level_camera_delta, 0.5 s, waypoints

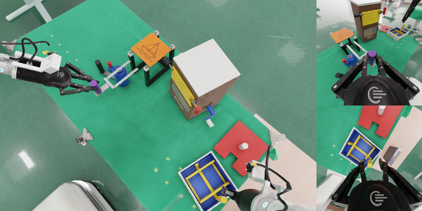R 246 763 -32, 0 99 12, 94 4 -35, 49. L -227 686 327, 86 50 -2, -3 0 -100, 24. Camera 895, 0 94 34, 100 0 0

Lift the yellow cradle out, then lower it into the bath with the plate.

R490493483495492505501 L500500500500500500476
